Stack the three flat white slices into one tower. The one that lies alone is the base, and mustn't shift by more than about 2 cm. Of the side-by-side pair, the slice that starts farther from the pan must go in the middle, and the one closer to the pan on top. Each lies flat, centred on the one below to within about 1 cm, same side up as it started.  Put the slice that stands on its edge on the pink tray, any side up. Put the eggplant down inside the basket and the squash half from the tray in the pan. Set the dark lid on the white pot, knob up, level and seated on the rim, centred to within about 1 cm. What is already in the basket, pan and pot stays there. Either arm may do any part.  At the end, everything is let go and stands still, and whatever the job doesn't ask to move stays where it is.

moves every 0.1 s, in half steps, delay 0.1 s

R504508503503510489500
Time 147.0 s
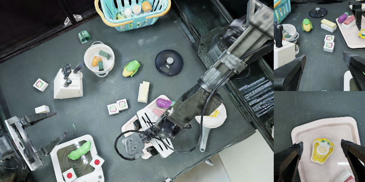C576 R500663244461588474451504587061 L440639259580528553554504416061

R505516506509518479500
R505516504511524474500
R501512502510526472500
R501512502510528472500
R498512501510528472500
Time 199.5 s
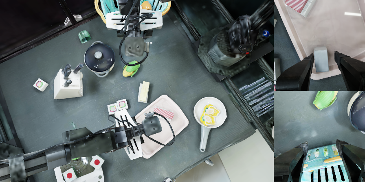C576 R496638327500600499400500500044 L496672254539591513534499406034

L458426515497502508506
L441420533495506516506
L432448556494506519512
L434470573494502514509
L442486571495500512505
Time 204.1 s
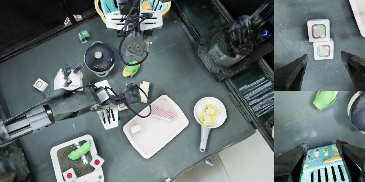C576 R496638327500600499400500500044 L473670274516599504526499403055

L496538497
L494532497497500506500
L493530495497500506500
L493532495
L496532497
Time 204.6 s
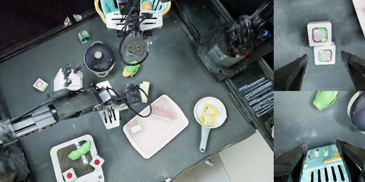C576 R496638327500600499400500500044 L473673274516599503526499403055

L496530497
L496524497
L495520496
L494518497
L495516496
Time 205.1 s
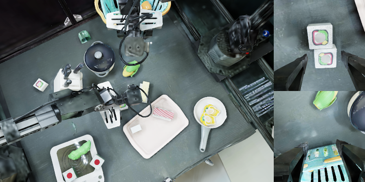C576 R496638327500600499400500500044 L473675275516599503526499403055

L494516497
L494516497
L494516497
L494516497
L494516497
L495514496
L496510497
L496508497
L496506497
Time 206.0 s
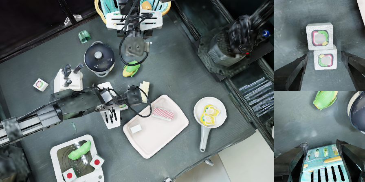C576 R496638327500600499400500500044 L473676274515599503526499403055

L496504497
L496504497
L496504497
L497504499
L497504499
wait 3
L499500498500500500460
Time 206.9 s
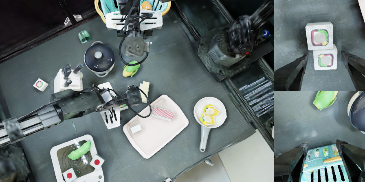C576 R496638327500600499400500500044 L473677274514599503526499403055

L499500498500502500460
L502500499500500500460
L501498502502500499464
L502498499502500499464
L500498500500500500464
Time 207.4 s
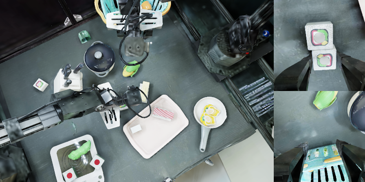C576 R496638327500600499400500500044 L472677274514599502526499403037

L497464499
L495428498
L489386497
L488356502503500494490
L466352500503500494490
L444362498503498494490
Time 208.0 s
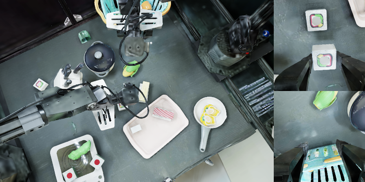C576 R496638327500600499400500500044 L468662272512599501525498403037

L433396492503494494490
L424430488503492496490
L423452486502492499490
L446466492502494499490
L443480491502488499490
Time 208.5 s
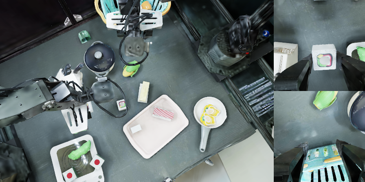C576 R496638327500600499400500500044 L454644271514599503529499404037

L433488488502484499490
L421488487501478497490
L442492492501482497490
L443496503501482497490
L435502509500480500490
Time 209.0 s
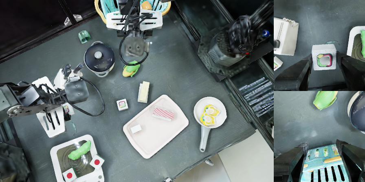C576 R496638327500600499400500500044 L440642268514599505540499408037

L421502517500476500490
L441502513502482499490
L446504522502484499490
L443504533500482500490
L434506546500478500490
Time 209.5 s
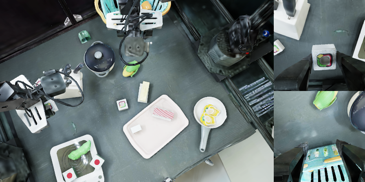C576 R496638327500600499400500500044 L426643271513599507552499415037

L451504535500482500490
L457504538501482497490
L454504545501482497490
L442506558500478500490
L458506545498484501490
